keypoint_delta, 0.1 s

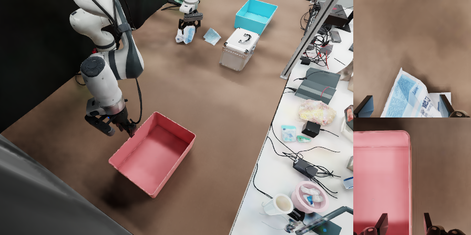R -204 704 409, 8 100 -4, -82 8 56, 52. L 95 775 1256, 1 100 -1, -98 1 -21, 88. Camera 867, 1 82 57, 100 -1 0

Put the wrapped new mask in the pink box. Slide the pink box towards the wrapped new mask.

R512529520502499495496500503 L501538502498500503498502502
